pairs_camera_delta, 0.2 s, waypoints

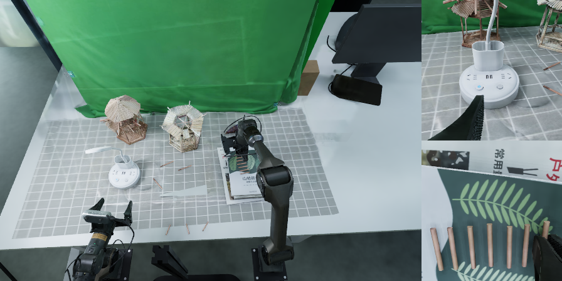R 130 60 1109, -4 49 87, -19 -86 48, 3. L -351 233 892, 8 -65 75, 100 10 -2, 100. Camera 1025, 2 -54 -84

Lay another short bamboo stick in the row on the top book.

R: position x=+2 y=+0 z=+5 rotation rx=+0.1 ry=-0.1 rz=-0.8 grip=-3 | L: position x=+0 y=+0 z=+0
